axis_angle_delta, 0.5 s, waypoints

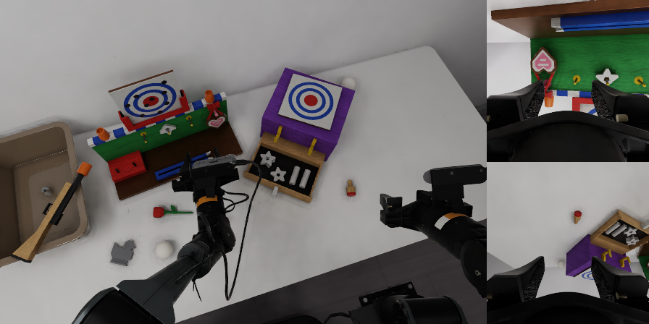R 198 -344 197, 57 -14 -81, 21 98 -2, 64. L 439 -2 103, 95 -10 -31, 10 100 -1, 57. Camera 130 -7 767, 37 -11 -92, -30 -96 0

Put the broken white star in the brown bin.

right position: 0.0 0.0 0.0; gripper: 6.3
left position: 2.2 4.5 0.6; rotation: 0.02 -0.25 0.97 10.0; gripper: 5.8
